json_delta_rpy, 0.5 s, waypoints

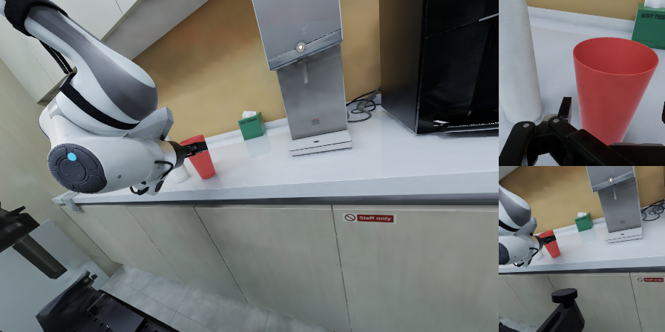R 499 -14 119, 90 36 -26, 37 -93 0, 88. Camera 111 -437 222, 80 47 -37, 37 -87 -31

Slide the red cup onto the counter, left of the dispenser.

{"arm": {"position": {"x": -23.6, "y": -8.7, "z": 17.4}, "rotation": {"roll": 0.1, "pitch": 0.1, "yaw": 0.2}}}
